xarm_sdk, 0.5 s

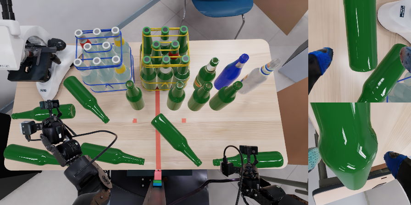R 119 -363 35, 30 -40 -86, 95 4 31, 92. L 299 414 107, 41 47 -78, 88 1 47, 91. Camera 155 -4 873, 25 2 -97, -1 -100 -2
right.set_servo_cartesian([118.6, -363.2, 35.4, 160.3, 23.2, 84.6])
right.set_gripper_position(846)
left.set_servo_cartesian([299.4, 414.3, 106.9, 149.2, -24.4, 104.5])
left.set_gripper_position(837)

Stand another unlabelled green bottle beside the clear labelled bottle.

right.set_servo_cartesian([118.8, -363.3, 35.5, 160.3, 23.3, 84.5])
right.set_gripper_position(850)
left.set_servo_cartesian([305.6, 421.1, 91.9, 150.1, -23.0, 106.5])
left.set_gripper_position(850)
